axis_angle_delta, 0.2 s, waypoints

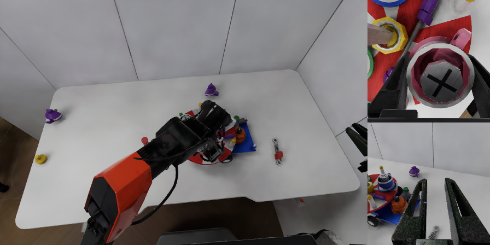R 251 -367 290, 93 36 0, 36 -93 0, 18. L 307 -47 136, 27 -41 -87, -84 -54 -1, 57. Camera 73 61 688, 51 -5 -86, -9 -100 0

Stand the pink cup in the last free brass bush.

right position: 0.0 0.0 0.0; rotation: 0.81 -0.28 0.51 0.1; gripper: 1.8
left position: -0.2 0.1 -0.1; rotation: -0.80 0.37 -0.48 1.0; gripper: 4.2
